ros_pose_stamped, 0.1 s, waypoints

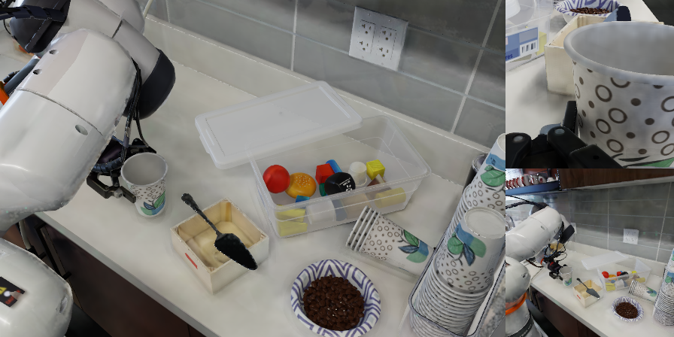R 375 190 74, 5 -98 -20, -100 -5 0, 75. Camera -32 -404 797, 56 45 -70, 63 -78 0
pose: {position: {x: 0.3752, y: 0.1902, z: 0.0739}, orientation: {x: 0.561, y: -0.534, z: 0.460, w: 0.433}}
gripper: {position: 0.0753}

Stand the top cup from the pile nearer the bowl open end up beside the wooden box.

pose: {position: {x: 0.3801, y: 0.1909, z: 0.0589}, orientation: {x: 0.561, y: -0.521, z: 0.473, w: 0.436}}
gripper: {position: 0.0759}
